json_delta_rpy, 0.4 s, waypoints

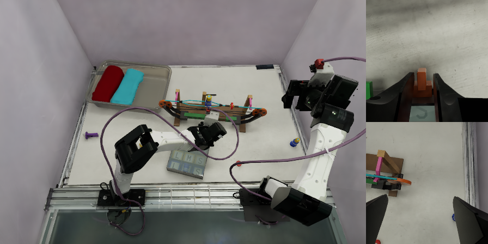R 291 -383 323, 86 1 -51, 1 -100 -1, 82. L 269 -73 44, 68 -20 -71, -27 -96 1, 24. Camera -172 23 944, 51 2 -86, 0 -100 -2

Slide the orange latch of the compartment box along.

{"right": {"position": {"x": 0.1, "y": 0.6, "z": -0.5}, "rotation": {"roll": 0.0, "pitch": 0.5, "yaw": 0.0}}, "left": {"position": {"x": -3.6, "y": -8.3, "z": 1.1}, "rotation": {"roll": 0.3, "pitch": 0.0, "yaw": 0.2}, "grip": 0.21}}
